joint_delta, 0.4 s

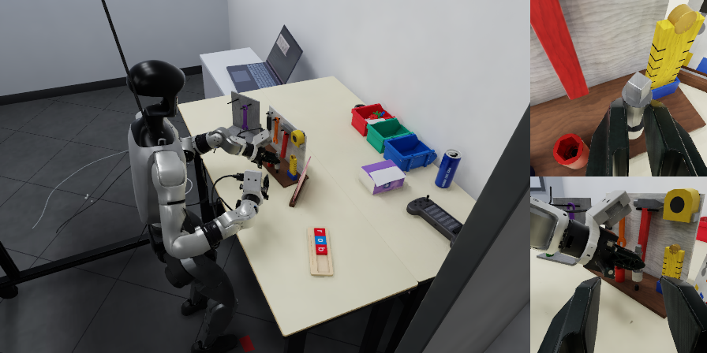R joints 1 -30 -1 -19 33 6 46, 269 -85 129, 56 82 5, 82 -57 0, 40. L joints -35 11 -18 -12 -40 57 33, 386 43 67, 86 -21 -47, -24 -97 0, 11. Camera -80 -961 913, 30 71 -64, 92 -39 0

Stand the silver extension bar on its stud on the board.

R501495495501505502502501 L493496504508494512507489
